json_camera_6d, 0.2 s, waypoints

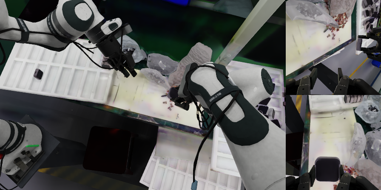R 134 -2 738, -51 9 86, 34 -89 29, 48. L -51 -85 724, 53 69 49, 66 3 -75, 45. Camera 853, 0 -34 -94
{"right": {"position": [0.134, -0.002, 0.738], "rotation": [-0.794, -0.438, -0.422, 0.339, -0.894, 0.291], "gripper": 0.048}, "left": {"position": [-0.051, -0.085, 0.724], "rotation": [0.539, -0.719, 0.439, 0.656, 0.030, -0.755], "gripper": 0.045}}

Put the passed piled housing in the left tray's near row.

{"right": {"position": [0.066, -0.026, 0.742], "rotation": [-0.703, -0.519, -0.487, 0.423, -0.855, 0.301], "gripper": 0.008}, "left": {"position": [0.012, -0.076, 0.723], "rotation": [0.592, -0.684, 0.426, 0.588, 0.005, -0.809], "gripper": 0.046}}
